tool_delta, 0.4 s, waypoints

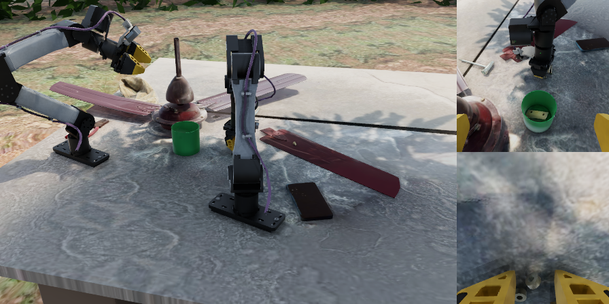R 32 698 1302, 0 100 0, 90 0 -43, 25. L -262 422 1350, 91 42 -4, -4 -1 -100, 93. Camera 711, 0 48 88, 100 1 0

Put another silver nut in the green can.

R500500487500500500475 L500500500500500500501
